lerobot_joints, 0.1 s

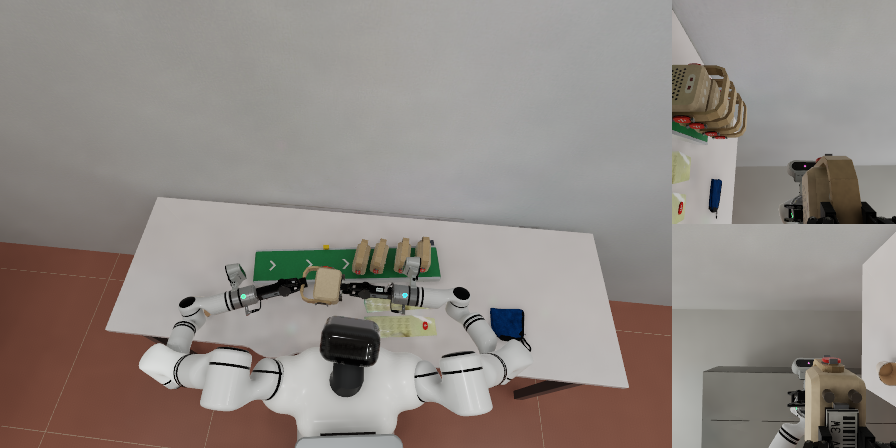R joints 13 95 -118 -76 143 66 -24, 276 1 305, 10 99 -1, 1 -1 -100, 25. L joints -7 -86 113 59 -155 -82 33, 293 127 306, 27 -96 0, 0 0 100, 22. Camera -120 2 1398, 49 2 -87, 1 -100 -2
{"right_j1.pos": 13.3, "right_j2.pos": 95.1, "right_j3.pos": -117.7, "right_j4.pos": -75.7, "right_j5.pos": 143.1, "right_j6.pos": 65.6, "right_j7.pos": -23.6, "right_grip.pos": 40, "left_j1.pos": -6.8, "left_j2.pos": -86.5, "left_j3.pos": 113.1, "left_j4.pos": 58.6, "left_j5.pos": -155.1, "left_j6.pos": -82.2, "left_j7.pos": 32.7, "left_grip.pos": 35}

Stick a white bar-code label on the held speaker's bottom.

{"right_j1.pos": 14.1, "right_j2.pos": 95.9, "right_j3.pos": -117.7, "right_j4.pos": -74.7, "right_j5.pos": 143.1, "right_j6.pos": 66.2, "right_j7.pos": -23.9, "right_grip.pos": 29, "left_j1.pos": -6.8, "left_j2.pos": -86.5, "left_j3.pos": 113.1, "left_j4.pos": 58.5, "left_j5.pos": -155.1, "left_j6.pos": -82.2, "left_j7.pos": 32.7, "left_grip.pos": 1}
